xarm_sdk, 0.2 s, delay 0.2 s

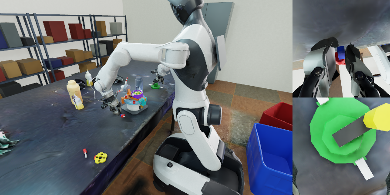R 410 -347 48, 43 -25 -87, -51 -86 0, 120. L 370 319 60, -44 -8 -89, -10 -99 13, 9. Camera -279 985 684, 46 -75 -47, -85 -53 0
right.set_servo_cartesian([410.0, -346.7, 47.7, 180.0, -29.6, -30.5])
right.set_gripper_position(846)
left.set_servo_cartesian([370.5, 318.6, 60.4, 171.5, 25.4, -9.3])
left.set_gripper_position(65)

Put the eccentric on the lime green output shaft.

right.set_servo_cartesian([410.0, -347.0, 47.6, 180.0, -29.6, -30.5])
right.set_gripper_position(850)
left.set_servo_cartesian([383.7, 308.8, 119.4, 161.0, 11.2, -17.4])
left.set_gripper_position(0)
